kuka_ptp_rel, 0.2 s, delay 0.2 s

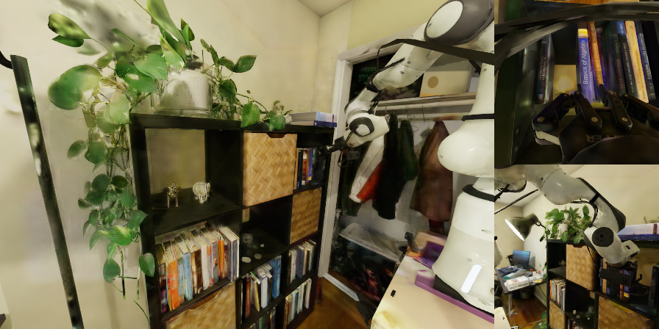R joints -37 3 6 -130 107 150 -126, 588 -279 -164, 86 5 -51, -4 100 4, 38. Camera 66 683 -46, 77 -61 -19, -61 -79 2

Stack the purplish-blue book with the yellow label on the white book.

PTP_REL {A1 0.28, A2 0.85, A3 0.19, A4 0.59, A5 -0.44, A6 0.63, A7 0.08}
